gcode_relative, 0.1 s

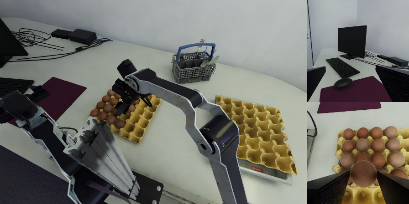R 244 193 123, 3 52 -86, 100 -6 0, 45. L 89 539 225, 34 94 -2, 94 -34 2, 88. Camera -61 -66 627, 58 22 -79, 35 -94 0

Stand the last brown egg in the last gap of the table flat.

T1 G91 G1 X0.5 Y-0.2 Z-11.0 A-0.3 B0.2 C0.0 S40.3
